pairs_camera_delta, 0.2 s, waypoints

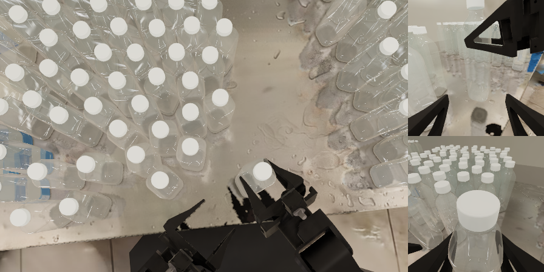R 89 64 689, -57 -72 40, 81 -58 11, 48. L 20 148 730, 68 -71 19, 73 68 -11, 72. Camera 872, 0 -16 -99

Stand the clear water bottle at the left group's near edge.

R: position x=-16 y=+29 z=-16 rotation rx=+1.4 ry=-1.9 rz=-10.2 grip=-11 | L: position x=+3 y=+4 z=+5 rotation rx=-0.7 ry=-0.2 rz=+0.5 grip=+1
